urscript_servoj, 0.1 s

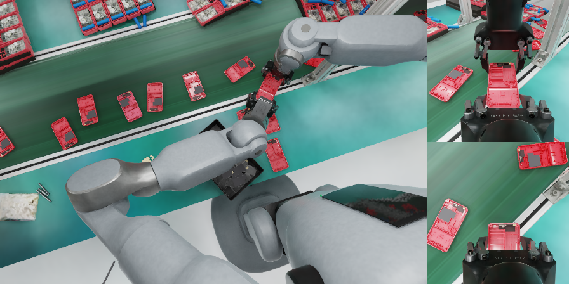R joints 2 58 -62 95 154 19 82, 469 -125 69, 12 -12 -99, -71 -71 -1, 61. L joints 17 -50 67 -112 -74 17 -38, 419 -75 71, 54 -54 -65, -71 -71 0, 63. Camera 179 201 805, 18 -6 -98, -30 -95 0
servoj([0.0379, 1.0109, -1.0743, 1.6521, 2.6878, 0.3328, 1.4237]) # right
rq_move(102) # right
servoj([0.2895, -0.8757, 1.1772, -1.9533, -1.2902, 0.2952, -0.6634]) # left
rq_move(96) # left

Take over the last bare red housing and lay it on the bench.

servoj([0.0375, 1.0092, -1.0747, 1.6546, 2.6858, 0.3362, 1.4226]) # right
rq_move(130) # right
servoj([0.2855, -0.8603, 1.1757, -1.9796, -1.2954, 0.3011, -0.6721]) # left
rq_move(56) # left
